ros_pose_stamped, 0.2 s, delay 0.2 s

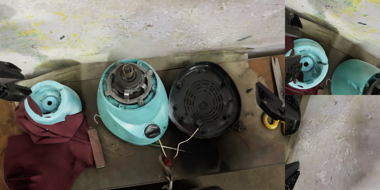R 379 -336 194, 93 26 -25, 28 -96 2, 82. L 504 303 143, 15 -45 -88, -94 -35 2, 39. Camera 163 42 806, 34 -7 -94, -21 -98 0
right_pose: {position: {x: 0.3787, y: -0.3364, z: 0.1942}, orientation: {x: -0.782, y: -0.118, z: -0.607, w: 0.076}}
right_gripper: {position: 0.0824}
left_pose: {position: {x: 0.5042, y: 0.3029, z: 0.1429}, orientation: {x: 0.799, y: -0.551, z: 0.194, w: 0.146}}
left_gripper: {position: 0.0388}

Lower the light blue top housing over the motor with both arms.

right_pose: {position: {x: 0.3784, y: -0.3367, z: 0.1937}, orientation: {x: -0.782, y: -0.119, z: -0.607, w: 0.076}}
left_pose: {position: {x: 0.5085, y: 0.2828, z: 0.1016}, orientation: {x: 0.799, y: -0.550, z: 0.192, w: 0.148}}
left_gripper: {position: 0.0399}
